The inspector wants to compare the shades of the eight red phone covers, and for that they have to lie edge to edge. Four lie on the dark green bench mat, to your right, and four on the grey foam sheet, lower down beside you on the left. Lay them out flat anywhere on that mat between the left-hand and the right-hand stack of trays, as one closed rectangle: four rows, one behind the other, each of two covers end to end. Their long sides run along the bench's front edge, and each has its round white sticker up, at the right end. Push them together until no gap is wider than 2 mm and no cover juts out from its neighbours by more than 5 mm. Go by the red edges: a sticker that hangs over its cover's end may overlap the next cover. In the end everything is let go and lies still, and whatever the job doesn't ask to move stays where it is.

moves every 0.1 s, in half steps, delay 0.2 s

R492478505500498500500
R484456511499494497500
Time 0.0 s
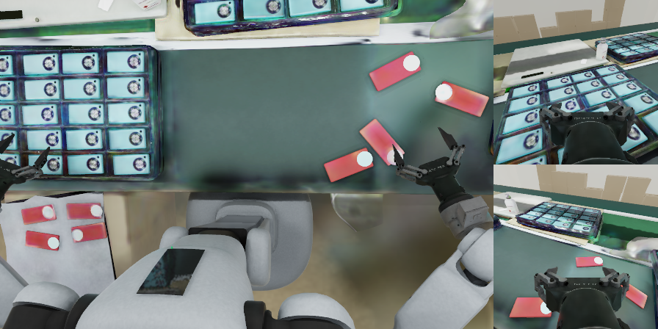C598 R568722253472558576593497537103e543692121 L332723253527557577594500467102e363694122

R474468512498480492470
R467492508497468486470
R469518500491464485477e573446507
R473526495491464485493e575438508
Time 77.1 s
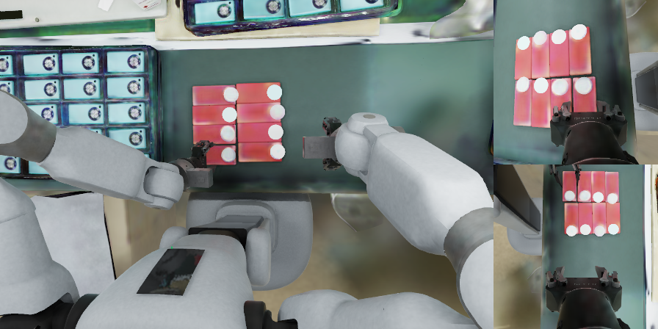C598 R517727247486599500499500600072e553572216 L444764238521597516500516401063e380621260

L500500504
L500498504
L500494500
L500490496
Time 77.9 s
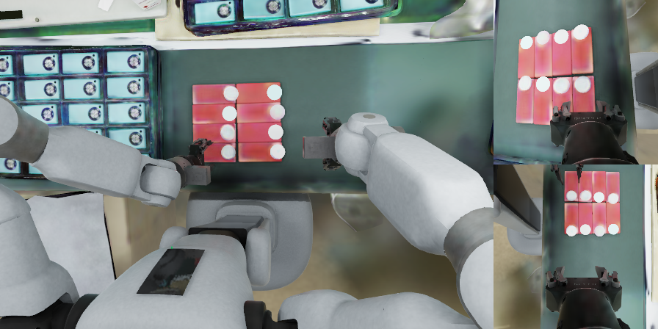C598 R517727247486599500499500600072e553572216 L443760240520597515501516401063e378617259

L460488520493502507494
L465496519494500506500
L461498514491500506500
L460498520493498507500e511466490
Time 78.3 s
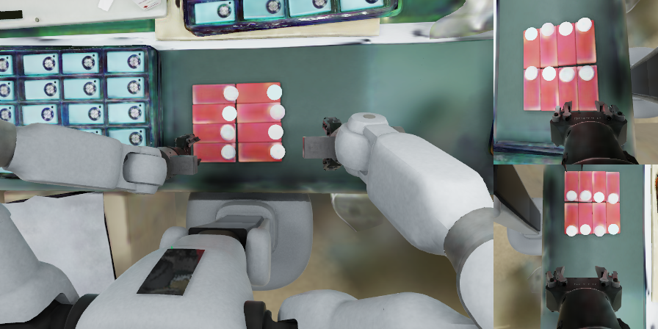C598 R517727247486599500499500600072e553572216 L435756242516598508499509400054e373606255

L479498515e521474496
L487506511498498503500
L485514505
L485516505496498502500
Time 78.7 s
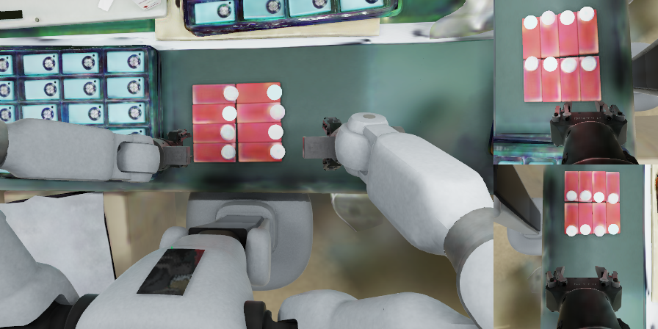C598 R517727247486599500499500600072e553572216 L429756244512599504499504400054e374602253

L489514503495498501500
L492510505
L492510502497498501500
L493510500
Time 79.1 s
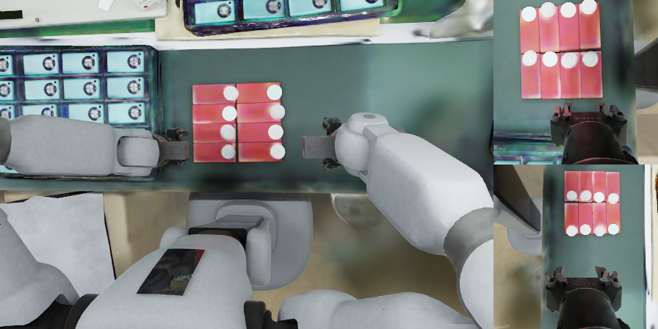C598 R517727247486599500499500600072e553572216 L427758245511599502500502400054e374603254

L493510503497498501500
L492508502495498501500
L495506501
L498504503
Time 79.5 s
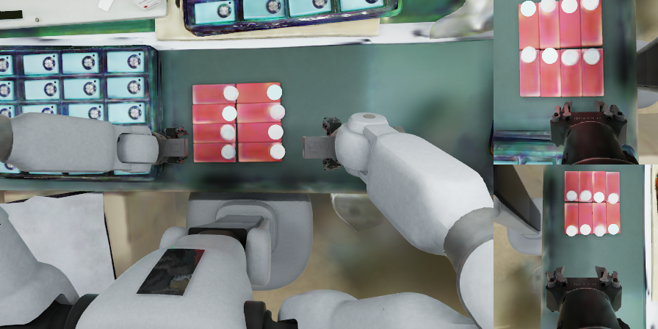C598 R517727247486599500499500600072e553572216 L425760245511599500501500400054e374604254

hold
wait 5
L500512500
L503526499500502500500
L504526500
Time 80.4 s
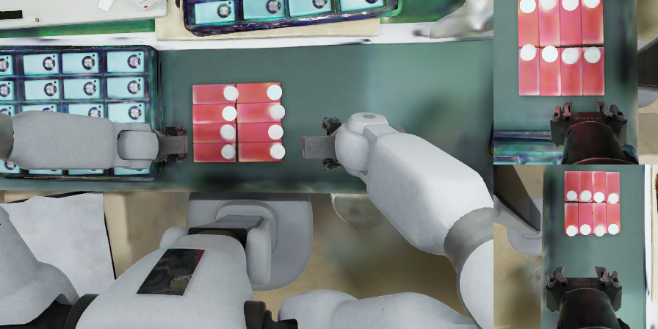C598 R517727247486599500499500600072e553572216 L425761246510599499502499400054e374605254

L505520503
L507510504
L511504502
L515500502
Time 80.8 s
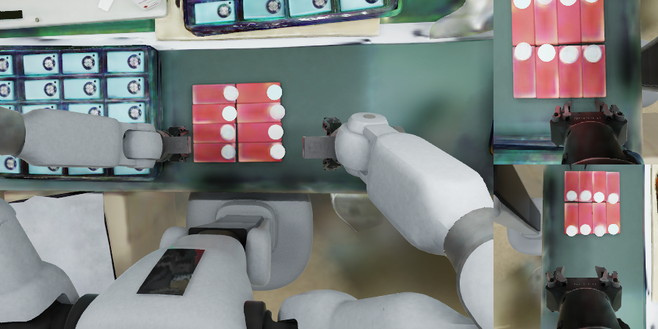C598 R517727247486599500499500600072e553572216 L425765245510599498501498400054e376609256

L512498503
L512498503
L511498502
L509500501
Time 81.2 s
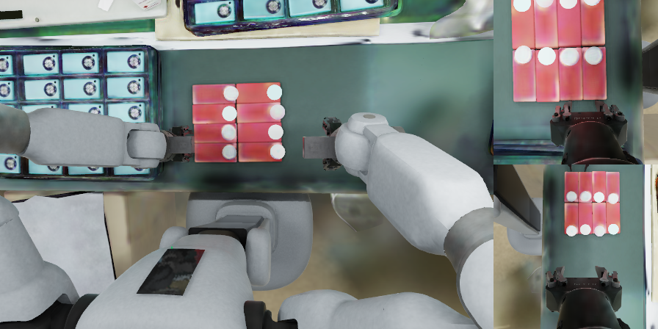C598 R517727247486599500499500600072e553572216 L428765246510599499501498400054e377609257

L506500501
L504500500
hold
L487496502
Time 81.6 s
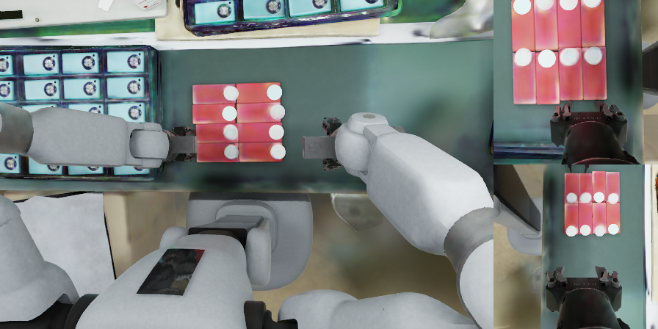C598 R517727247486599500499500600072e553572216 L429765246510599499501499400054e378609257

L474494501
L475490529
L488488554
L495490581
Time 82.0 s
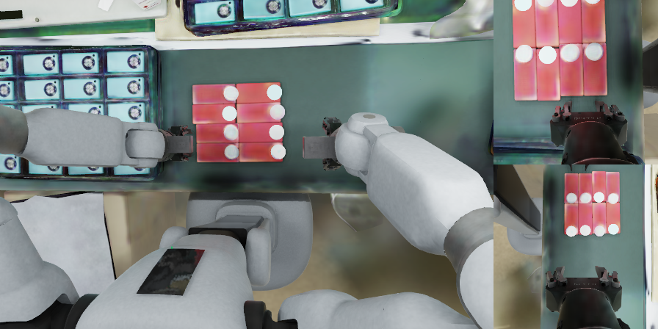C598 R517727247486599500499500600072e553572216 L426765246510599498501498400054e377609256

L494494583e489496495
L497498582e491504499
L499500582
L503504572
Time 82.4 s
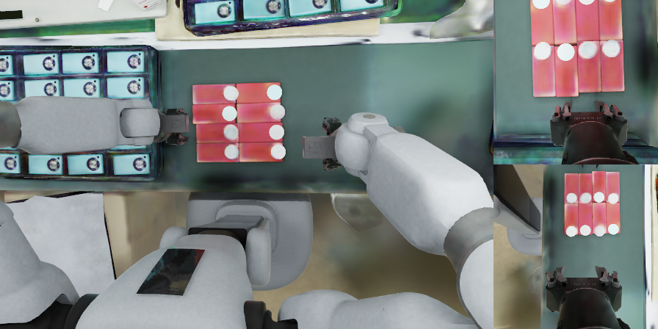C598 R517727247486599500499500600072e553572216 L425764259510599498500498400054e376607256

L504504566
L506506541
L506508525e495516504
L512506507e493516503
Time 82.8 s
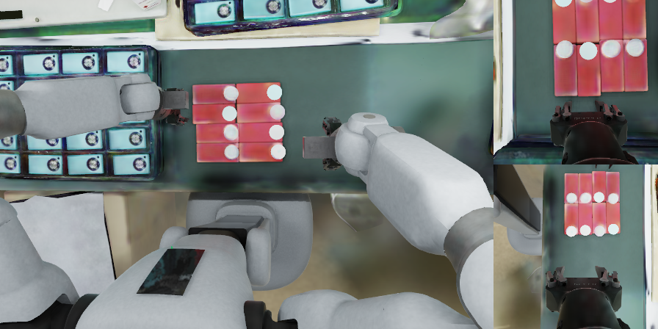C598 R517727247486599500499500600072e553572216 L425764272510599498501498400054e377609256

L514502504
L516500500
L514500499
L512500500
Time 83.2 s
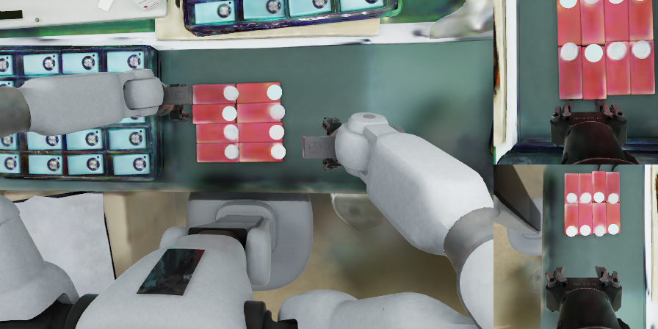C598 R517727247486599500499500600072e553572216 L427766274510599499501499400054e377611257

L508498502
L504498500
hold
L497496501
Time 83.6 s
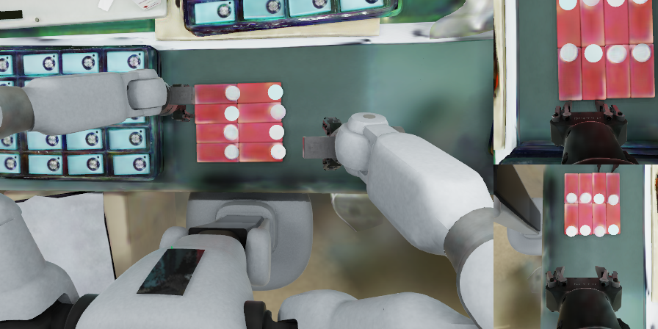C598 R517727247486599500499500600072e553572216 L428766273510599499501498400054e377610257

L493494500
L496466495
L501440491
L514418469501500498519
L523410446501500498519
L528408431500502500513
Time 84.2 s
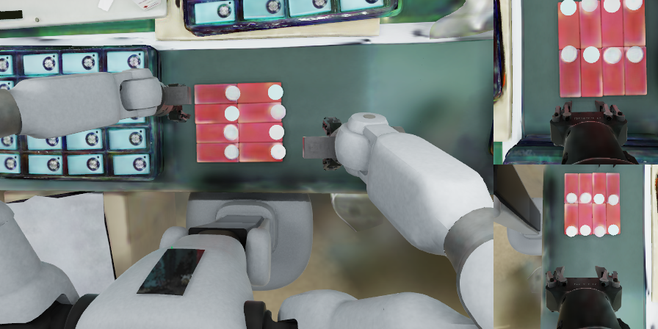C598 R517727247486599500499500600072e553572216 L428756272510599499502499400059e375603254

L527408430
L517444457e509446473
L506480483e514472488
L497500498
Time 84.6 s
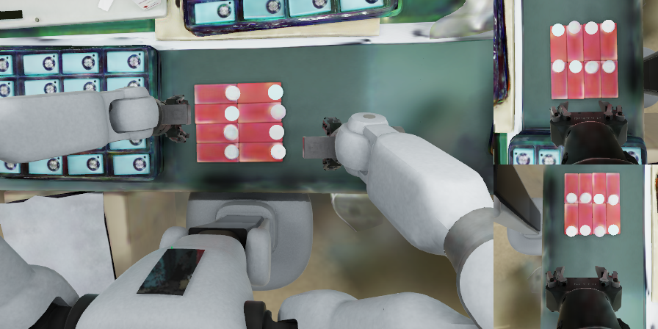C598 R517727247486599500499500600072e553572216 L433740260511599499501499400072e373592248

hold
hold
hold
hold
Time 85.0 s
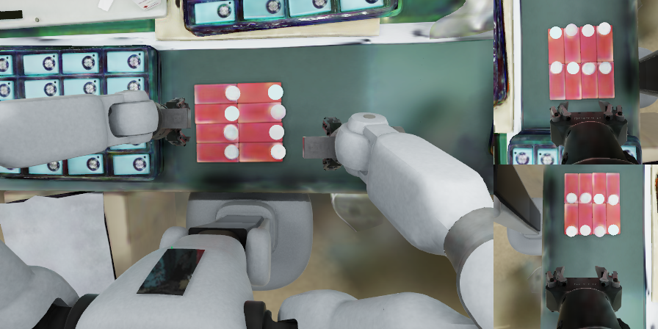C598 R517727247486599500499500600072e553572216 L433740260510599499501499400072e374589247

hold
hold
hold
hold
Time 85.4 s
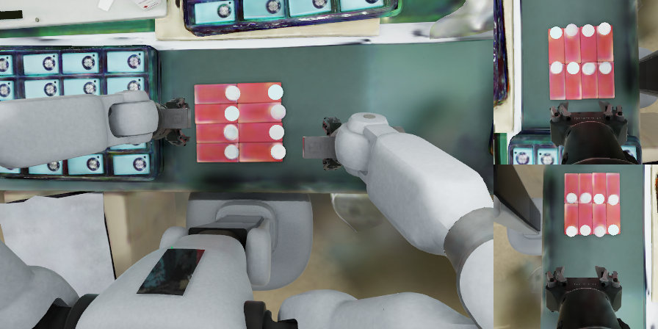C598 R517727247486599500499500600072e553572216 L433740260510599499501499400072e375589247

hold
hold
hold
hold
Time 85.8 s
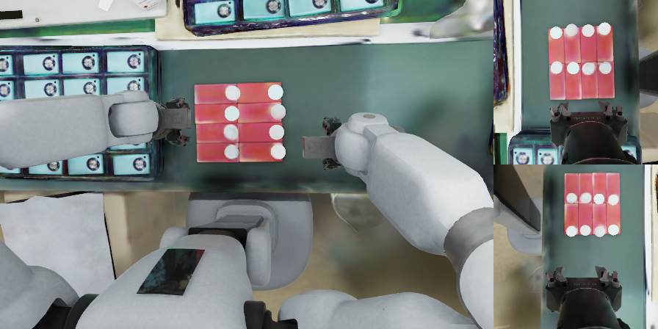C598 R517727247486599500499500600072e553572216 L433740260510599499501499400072e375589247

hold
hold
hold
hold
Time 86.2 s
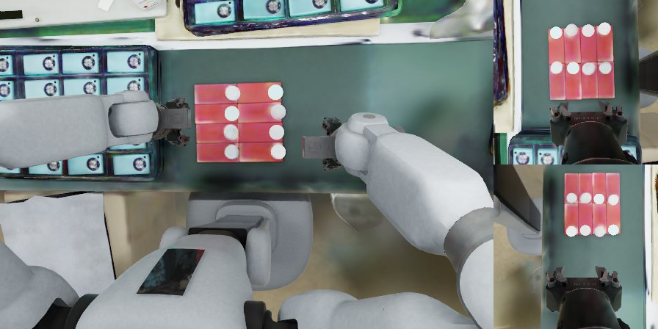C598 R517727247486599500499500600072e553572216 L433740260510599499501499400072e375589247

done
